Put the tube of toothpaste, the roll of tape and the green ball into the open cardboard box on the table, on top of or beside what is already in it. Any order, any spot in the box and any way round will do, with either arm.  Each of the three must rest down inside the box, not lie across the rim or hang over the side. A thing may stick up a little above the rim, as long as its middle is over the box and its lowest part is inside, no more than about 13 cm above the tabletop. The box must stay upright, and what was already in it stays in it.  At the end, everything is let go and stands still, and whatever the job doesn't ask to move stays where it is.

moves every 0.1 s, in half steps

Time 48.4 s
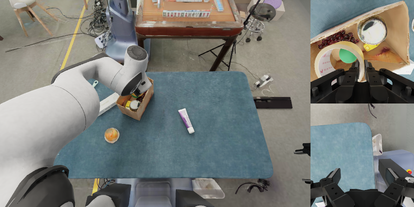C566 R634642250497600496490496401085e561548163 L465671344479597510430492429009e443558236

L501562520500494502491
L501552520502494502491
L501548522502494502491
L501546520502494502491
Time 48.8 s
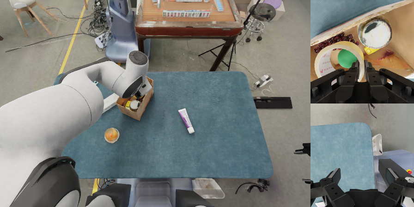C566 R634642250497600496490496401085e561548163 L466678344479597509430491430009e444560239

L501544518502494502491
L501542518502494502491
L501540518502494502491
L501540518502492502491
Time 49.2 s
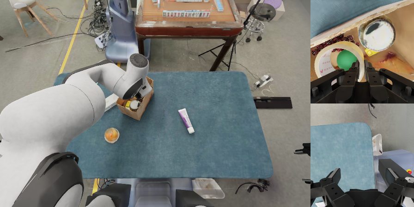C566 R634642250497600496490496401085e561548163 L466681344479597509430491430009e444562241

L501538518502492502491
L501534516502494502491
L501528516502494502491
L501524516502494502491
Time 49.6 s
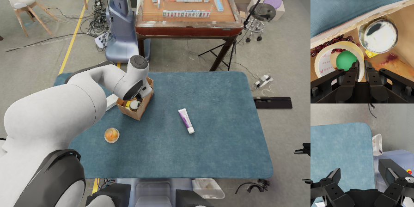C566 R634642250497600496490496401085e561548163 L465684344479597509430491429009e444562242

L501520516502494502491
L501518516502494502491
L501518516502494502491
L501520516502494502491
L501520516502494502491
L501518516502494502491
L501520516502494502491
L501520516502494502491
L501520516502494502491
L501520516502494502491
L501520516502494502491
L503518516
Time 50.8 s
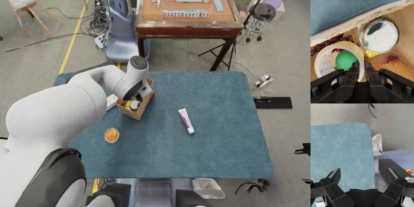C566 R634642250497600496490496401085e561548163 L465684344478597510431492428009e444563243

L505514514
L505506512
L505500510
L503498510
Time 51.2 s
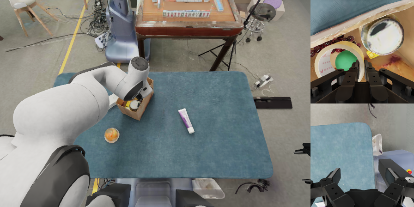C566 R634642250497600496490496401085e561548163 L465686345478597510432492428009e445564244

L504496508
L504496508
L504498508
L504498508
L502498508
L502498508
L502498506500500500519
L504498506500500500519
L504498506500500500519
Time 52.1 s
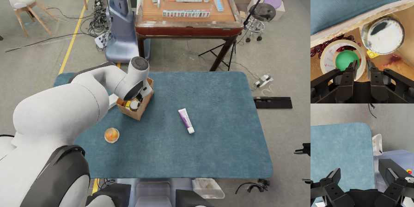C566 R634642250497600496490496401085e561548163 L465686345478597510432492427023e445564244

L504498506500500500508
L504498506
L502498506
L502498506
